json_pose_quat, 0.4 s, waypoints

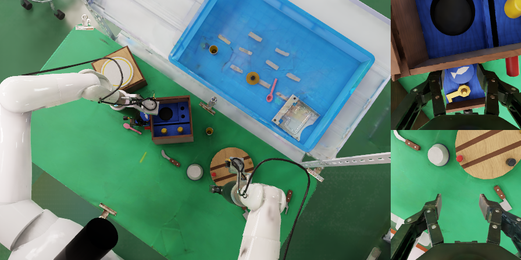R 393 -206 188, -5 20 -98, 51 -83 -20, 60. L 452 195 56, 14 -23 -96, -86 -52 0, 52. Camera 329 -141 1539, 13 10 -99, 60 -80 0
{"right": {"position": [0.393, -0.206, 0.188], "rotation": [0.106, -0.957, -0.268, -0.001], "gripper": 0.060}, "left": {"position": [0.452, 0.195, 0.056], "rotation": [0.067, 0.863, -0.486, 0.118], "gripper": 0.052}}

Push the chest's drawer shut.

{"right": {"rotation": [0.106, -0.957, -0.269, -0.001], "gripper": 0.062}, "left": {"position": [0.451, 0.196, 0.062], "rotation": [0.069, 0.863, -0.486, 0.121]}}
